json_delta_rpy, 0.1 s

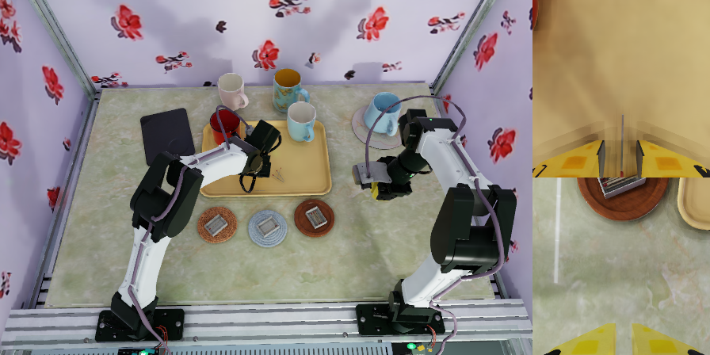R 283 -270 119, -4 32 -95, 99 11 -1, 9. L 431 37 17, 47 -3 -88, -14 -99 -3, 20. Camera -158 16 955, 51 -1 -86, -2 -100 0

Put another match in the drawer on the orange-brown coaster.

{"left": {"grip": 0.19}}
